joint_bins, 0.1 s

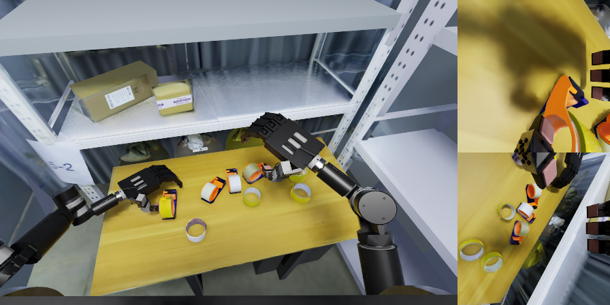R joints 115 -94 -96 -98 -116 -42 116, 583 -129 372, -1 91 -42, 100 -1 -5, 95, tips -33 88 164, 16 190 211, 12 214 185, 12 233 155. L joints 40 72 141 18 19 54 122, 617 294 42, -25 -87 -42, -92 9 37, 105, tips -31 -94 160, 28 -205 204, 22 -231 179, 20 -247 147. Torso joints 25. Base. Camera 113 -3 932, 67 -1 -75, 0 -100 1

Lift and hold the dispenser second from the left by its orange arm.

128 128 128 128 128 128 128 207 128 128 128 128 128 128 128 128 128 128 128 128 130 124 128 136 129 125 125 219 128 128 128 128 128 128 128 128 128 128 128 128 128 128 128 128
